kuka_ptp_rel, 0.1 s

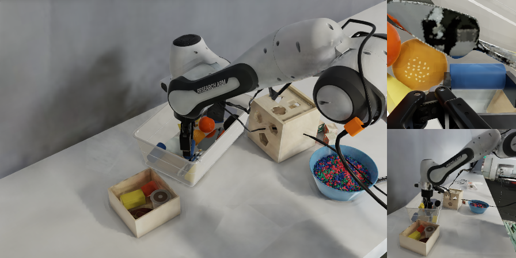R joints 12 32 -2 -96 1 128 -35, 669 113 34, 0 0 -100, -71 70 -1, 58. Camera -175 748 993, 60 -47 -65, -61 -79 0

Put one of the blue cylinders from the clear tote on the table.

PTP_REL {A1 -0.20, A2 -0.09, A3 0.17, A4 0.39, A5 0.34, A6 -0.85, A7 -0.27}
GRIP(16.8)
